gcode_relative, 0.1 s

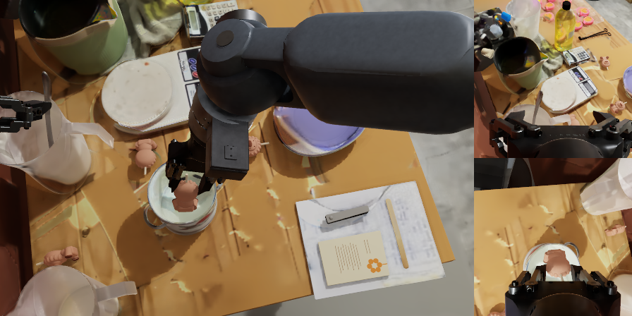R 350 145 136, -18 37 -91, 0 93 37, 37. L 418 332 324, 54 -15 -83, -26 -96 1, 103. Camera 141 -4 855, 34 9 -94, 2 -100 -9

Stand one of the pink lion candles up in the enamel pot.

T1 G91 G1 X8.1 Y6.7 Z0.1 A-0.8 B-4.9 C3.5 S13.4
